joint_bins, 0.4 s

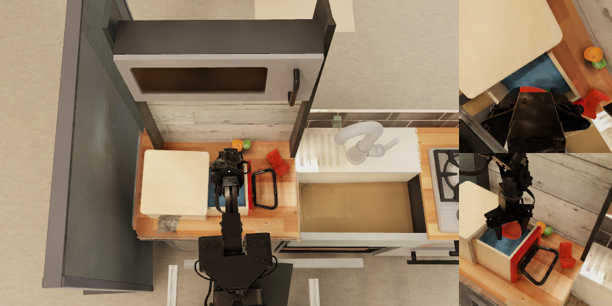R joints 5 6 38 5 47 -56, 247 24 96, -3 4 -100, 84 -54 -4, 44. Camera 1 -1 1062, 31 3 -95, 2 -100 -2

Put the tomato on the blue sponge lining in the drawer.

132 132 133 123 120 131 0
